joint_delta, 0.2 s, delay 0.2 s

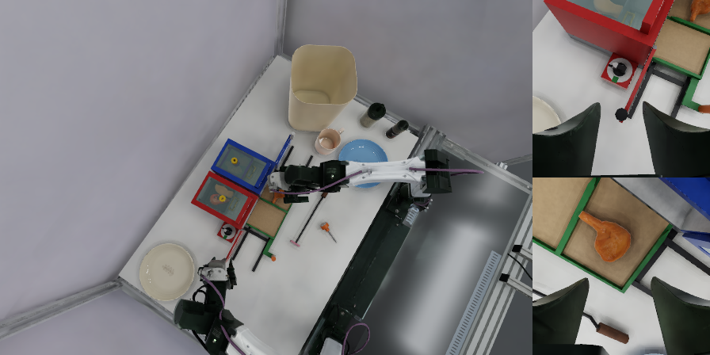R joints 31 114 87 -33 -4 -7, 396 -64 82, 41 31 -86, 63 -78 1, 74. L joints 11 111 89 -36 54 53, 462 271 155, 46 -74 -50, -85 -52 -1, 50. Camera 405 95 986, 10 -15 -98, -84 -54 0

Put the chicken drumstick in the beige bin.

R505495514519485498501 L501501501492502504499
